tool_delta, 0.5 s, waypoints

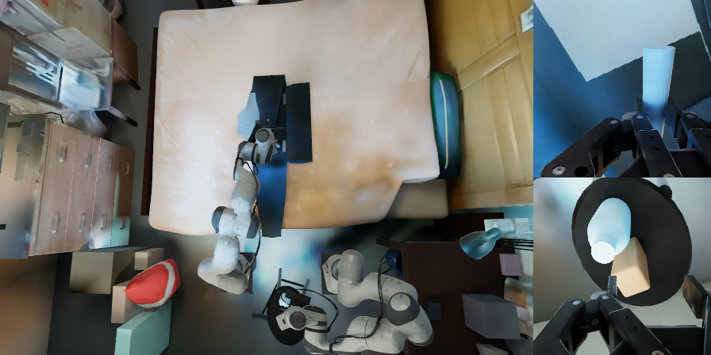R 5 1570 -478, -6 98 -20, 95 0 -32, 63. L -105 1612 473, 6 98 18, 45 -19 87, 22. Camera 1721, -8 98 16, 100 8 0

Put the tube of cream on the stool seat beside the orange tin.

R462680490494499471501 L397356422502495528478
